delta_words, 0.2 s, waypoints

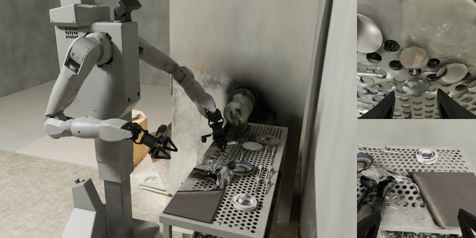R -30 677 1393, 87 39 -30, -32 0 -95, 89. L 248 812 1733, 24 97 4, -10 -2 99, 48. Base. Head 0 52. Camera 849, 0 34 94, 100 0 0

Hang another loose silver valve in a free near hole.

L right 16 up 39 near 5 tipnear 3 ccw 6 tipleft 2 open 1 B500500500
